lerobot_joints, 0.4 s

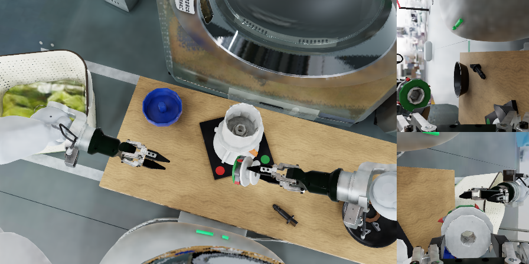R joints 4 24 -73 103 -51 33 16, 343 -53 351, 2 90 -44, -1 44 90, 56. L joints 11 -30 76 -69 76 -34 -67, 324 170 273, -2 -98 -20, -3 20 -98, 82. Camera 105 22 1264, 31 8 -95, 26 -97 0
{"right_j1.pos": 4.0, "right_j2.pos": 23.8, "right_j3.pos": -72.9, "right_j4.pos": 103.1, "right_j5.pos": -51.5, "right_j6.pos": 32.7, "right_j7.pos": 16.4, "right_grip.pos": 58, "left_j1.pos": 11.1, "left_j2.pos": -29.8, "left_j3.pos": 76.0, "left_j4.pos": -68.6, "left_j5.pos": 75.6, "left_j6.pos": -34.2, "left_j7.pos": -67.3, "left_grip.pos": 85}

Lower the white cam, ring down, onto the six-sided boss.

{"right_j1.pos": 18.4, "right_j2.pos": 28.1, "right_j3.pos": -70.0, "right_j4.pos": 110.8, "right_j5.pos": -29.5, "right_j6.pos": 33.9, "right_j7.pos": -20.6, "right_grip.pos": 43, "left_j1.pos": 2.9, "left_j2.pos": -26.3, "left_j3.pos": 74.3, "left_j4.pos": -75.8, "left_j5.pos": 69.0, "left_j6.pos": -43.8, "left_j7.pos": -42.4, "left_grip.pos": 86}
